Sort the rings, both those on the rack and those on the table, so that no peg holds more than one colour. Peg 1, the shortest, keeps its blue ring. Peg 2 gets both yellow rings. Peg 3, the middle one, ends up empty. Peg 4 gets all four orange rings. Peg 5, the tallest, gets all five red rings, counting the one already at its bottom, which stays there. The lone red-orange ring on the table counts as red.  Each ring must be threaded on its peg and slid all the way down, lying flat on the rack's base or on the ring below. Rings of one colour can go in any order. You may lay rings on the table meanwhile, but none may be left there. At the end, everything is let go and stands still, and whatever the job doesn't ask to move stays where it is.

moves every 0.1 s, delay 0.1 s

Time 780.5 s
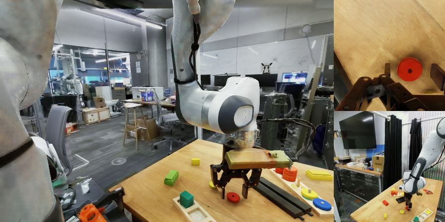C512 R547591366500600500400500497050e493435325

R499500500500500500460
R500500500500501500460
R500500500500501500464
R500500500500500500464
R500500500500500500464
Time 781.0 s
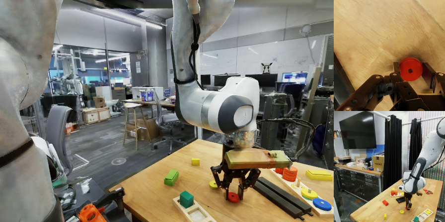C512 R547591366500600500400500497035e492434324

R498490499
R497480498499500501490
R497465498
R498453498
R505450501
R510450503
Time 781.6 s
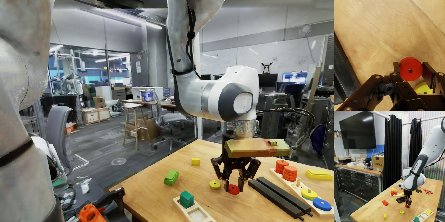C512 R548580367500600499400500497035e487430322

R520460508501501501490
R529469514
R538481520
R543491524502499503490
R542499524502499503490
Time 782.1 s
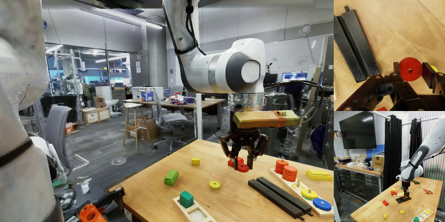C512 R557566371503600498400503498035e482427320

R544507526502499504490
R546511527502499504490
R546512527502498504490
R548512527501498504490
R550511528501498504490
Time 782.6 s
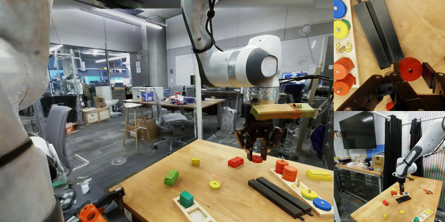C512 R571565378503600499400503499035e490432323

R548511527501498503490
R549512527500498503490
R550513527500497503490
R548513525500497503490
R546515523500497502490
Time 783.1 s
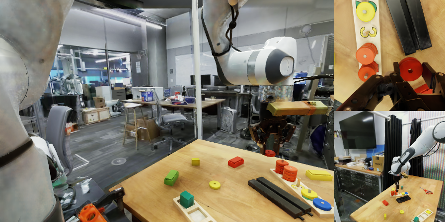C512 R585565388502600501400502500035e499441328

R542516519499497502490
R537517516499497502490
R528515512499497502490
R524516510499497502490
R520516508499497502490
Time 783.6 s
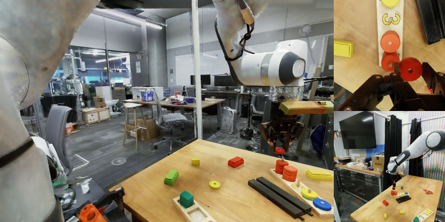C512 R596566393502600501400502500035e506450331

R518516507499497502490
R516515506499497502490
R513517505499497502490
R512518504499497502490
R510518503499497502490
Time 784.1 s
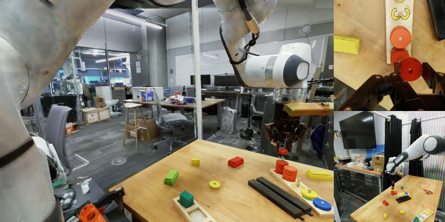C512 R600568395501600501400501500035e508454333

R508518502499497502490
R506517501499497502490
R505515500499497502490
R504513499499497501490
R504512499499497501490
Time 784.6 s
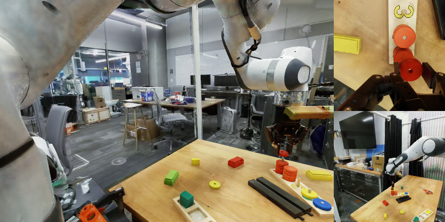C512 R600570396501600501400501500035e510457334

R504511499499497501490
R504511500499497501490
R504511500499497501490
R503510500
R503507501
R502504501
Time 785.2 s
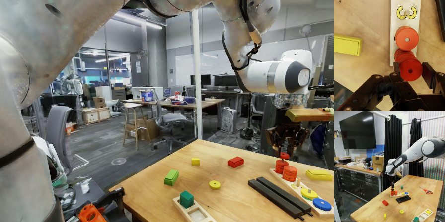C512 R601573396501600500400501497035e510459334

hold
hold
R499498500
R498498500
R497499500
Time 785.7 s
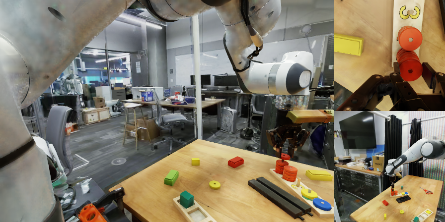C512 R602573396500600500400500497035e511460335

R497499500
R497499500
R497499500
R497499500
R498499500
R498499499
R498499499
R498499499
R498499499
R498499499
R498499499
R499502499
R499504499
R500504499
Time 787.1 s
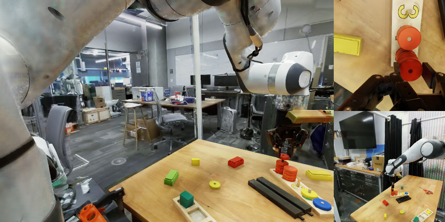C512 R601574396500600500400500497035e511460335

R501503500
R502502500
R502501500
R502501500
R502501500
R502501500
R502501501
R502501501
R502501501
R502501501
R502501501
R501502501
hold
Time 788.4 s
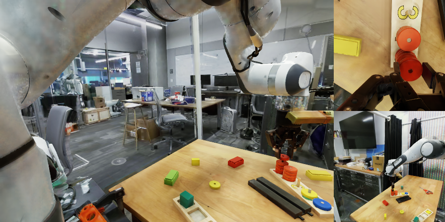C512 R601574396500600500400500497035e511460335

hold
hold
R500501500
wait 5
R500503500
R501505500
R501505500
R501503500
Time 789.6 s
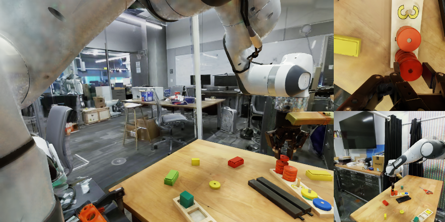C512 R601575396500600500400500497035e511460335

R501502500
hold
R502503501
R503505502
R503506503
R504507503
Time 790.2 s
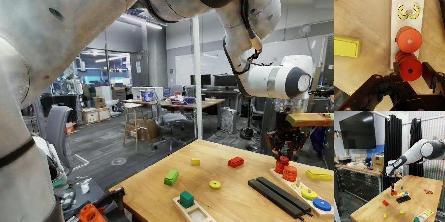C512 R601577396500600500400500497035e511461335

R504504502500500500526
R503501502500500500526
R504500502500500500526
R504500502500500500520
R504500502500500500512
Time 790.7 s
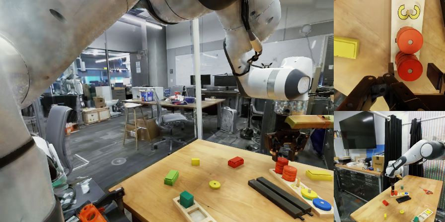C512 R601577396500600500400500497058e512461335

R504500502
R504500502
R503500502
R502500502
hold
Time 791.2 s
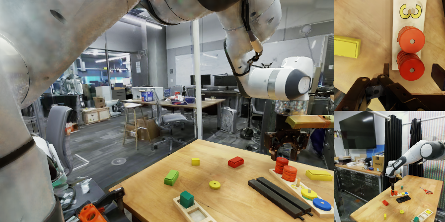C512 R602577396500600501400500497062e512462335

hold
hold
hold
R498499499
hold
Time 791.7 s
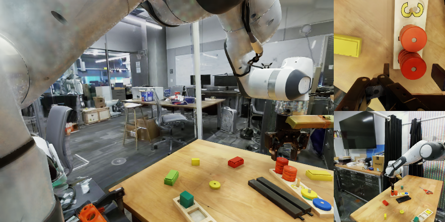C512 R602578397500600500400500497062e512462335

hold
R496490498
R492481497499500501500
R481477495
R471473493
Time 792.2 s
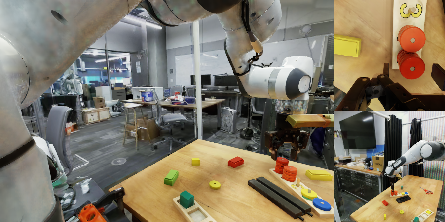C512 R602576396500600500400500497062e511460335

R457478490
R445483487
R445488487
R442492486
R441494485501503498500
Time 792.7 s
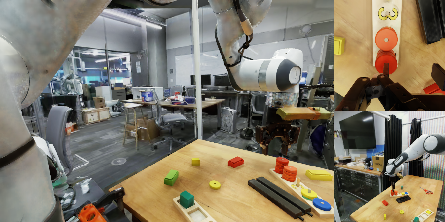C512 R589571394498600498400498495062e505451333

R442495485502503498500
R441494484502503498500
R440492484501503498500
R442491484501503498500
R441491485501502498500
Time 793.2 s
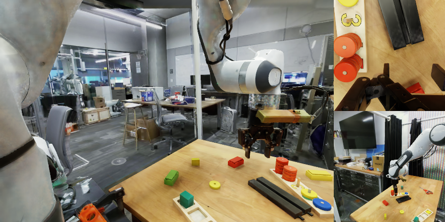C512 R572572390498600498400498495062e497440330

R440491485502502498500
R442492485502503498500
R442494484502503498500
R443496484501503497500
R446497485501503497500
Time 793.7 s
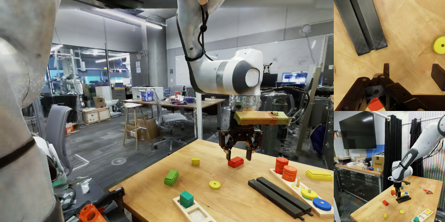C512 R555572386498600499400498494062e489433327

R452501487501503497500
R459503489502502497500
R467505490502502498500
R476503492502502498500
R483504494502503498500
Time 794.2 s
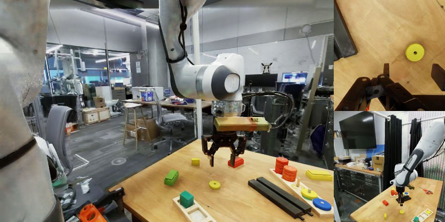C512 R542576383498600498400498494062e484429326

R487504497502503497500
R489504498502503497500
R490505498501502497500
R492505498501502498500
R494506498501502498500
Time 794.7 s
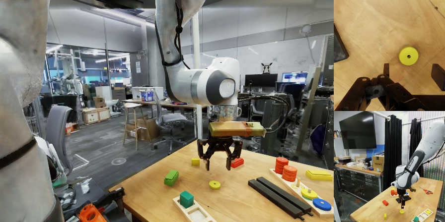C512 R539578382498600499400498495062e483429326

R496508498501502497500
R497509499501502497500
R497508499501502497500
R498505499
R498502498
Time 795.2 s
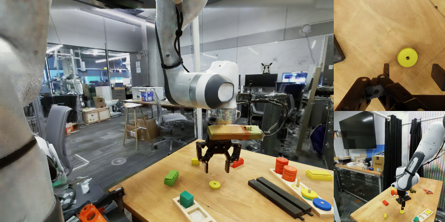C512 R539580382498600499400498496062e484430327

R499501498
R499500498
R498500498
R497500498
R497500498
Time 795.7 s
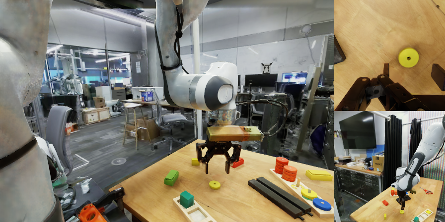C512 R539581382499600500400499497062e485430327

R498498498
R500497499
R501497499
R501496499
R500497499
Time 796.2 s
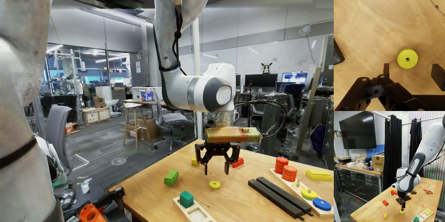C512 R538581382500600500400500497062e484430327

R499498499
hold
hold
hold
R499509500
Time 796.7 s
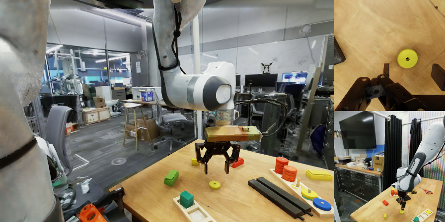C512 R538580381501600500400501497062e484430327

R499515500
R499517500
R500521502
R501522503
R501522503
R502519503
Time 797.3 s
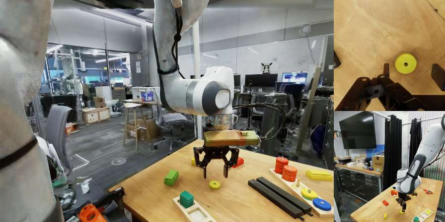C512 R537585380500600499400500497062e486431328

R502517504
R503517504
R503515504
R504515504
R504514505
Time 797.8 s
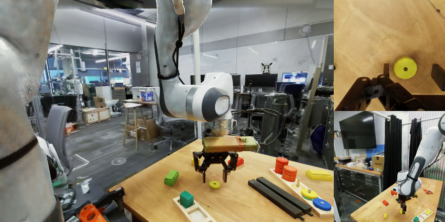C512 R536588380500600499400500497062e487433329

R504512505
R504511505
R505509505
R505508505
R505508505
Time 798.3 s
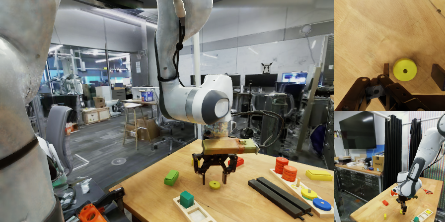C512 R536589380500600499400500497062e488433330

R505508505
R505508505
R504506504
R503504503
R502501502
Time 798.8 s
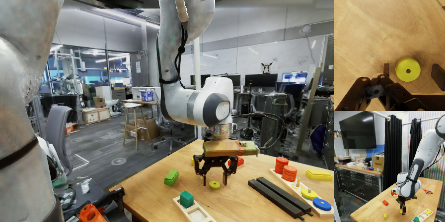C512 R537591381500600500400500497062e490435331

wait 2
R499498499
R499498499
R499499498
R499499498
R499499498
R499499499
R499499499
R499498499
R499498499
R499499499
R499499499
R499499499
R499499499
R499498499500500500460
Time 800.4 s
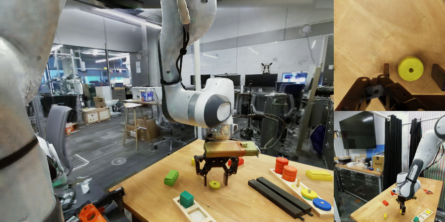C512 R538591381500600500400500497062e490435331

R499498499500500500460
R499498499500500500460
R499498499499500501460
R499499499499500501460
R499499499500500501464
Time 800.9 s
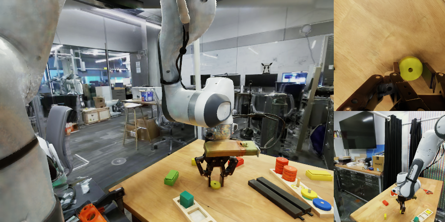C512 R538591381500600500400500497035e490435331

R499500500500500500464
R499500500500500500464
R498490499
R497480498499500501490
R497466498
R498454499
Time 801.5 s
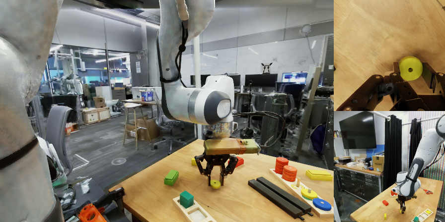C512 R537587381500600498400500496035e487433329

R505451498
R511452496
R522461493
R531470491503499501490
R540482492503499501490
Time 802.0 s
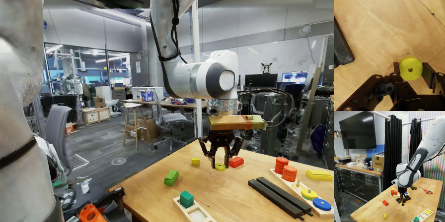C512 R543571378501600497400501498035e480426324

R546492493503499502490
R543498496503498502490
R546504498503498502490
R548508498503498503490
R548510499502499503490
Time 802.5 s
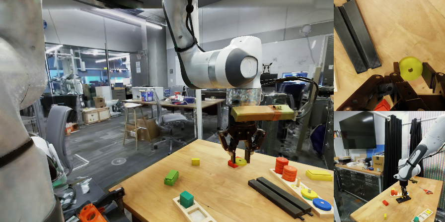C512 R557566373502600498400502498035e482427321

R551511498502499503490
R553511497503499503490
R551511498503498502490
R552511497503498502490
R553511497503498502490
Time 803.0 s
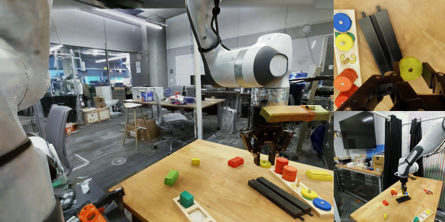C512 R573566370502600498400502498035e490432321

R551511497502498502490
R553512497502498502490
R554514496502498502490
R550515497503498502490
R548519497503498502490
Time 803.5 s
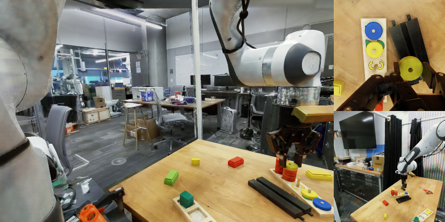C512 R590565366502600497400502498035e498438321

R544522498503498502490
R534521501503498502490
R525525504503498502490
R518528505502498502490
R513524505502498502490
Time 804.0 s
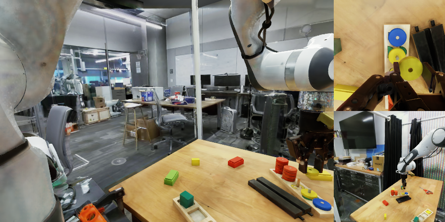C512 R599569364501600498400501498035e505444321

R510525505502498502490
R509524504502498501490
R508523504
R508522504
R509521504
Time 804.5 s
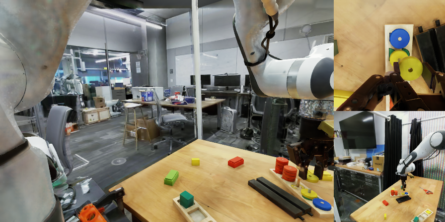C512 R599574364499600498400499498035e507448322

R510521505502498500490
R510520505502498499490
R510520505502498499490
R510520505502498499490
R510518505502498499490
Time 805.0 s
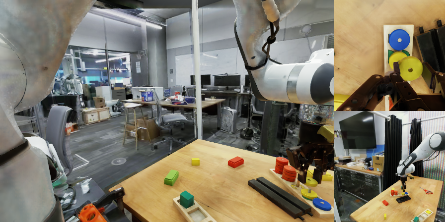C512 R599577364499600498400499498035e509449322

R510516505502498499490
R510514504502498498490
R510513504502498498490
R510513504502498499490
R509513504502498499490
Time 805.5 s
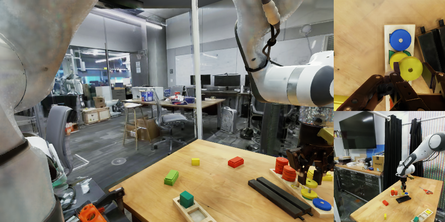C512 R600578364499600498400499498035e509450323

R508512504
R506509504
R503504503
R501500503
R500497502
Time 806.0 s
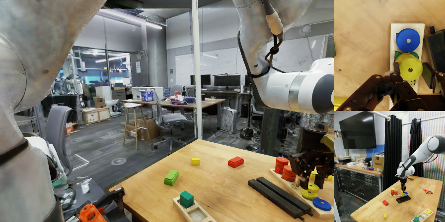C512 R602582365500600499400500496035e511453323

R499497501
R498498500
R497498499
R497499498
R497499498
R497499498
R497498499
R497498499
R497499499
R497498499
R497498499
R497498499
R497499499
R497499499
R498499500
